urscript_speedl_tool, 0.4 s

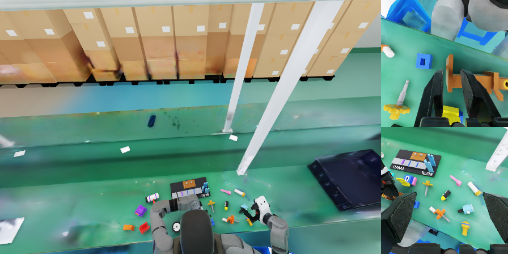R 285 847 225, -39 62 68, 90 9 43, 82. L 55 1045 184, 29 86 -42, -91 11 -41, 20. Camera 1129, -1 75 66, 100 1 0

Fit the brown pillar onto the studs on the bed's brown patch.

speedl(in_tool([0.000, 0.000, 0.000, 0.00, 0.00, 0.00]), a=5) # right
rq_move(0) # right
speedl(in_tool([-0.006, 0.001, 0.015, -0.01, 0.01, 0.00]), a=5) # left
rq_move(196) # left
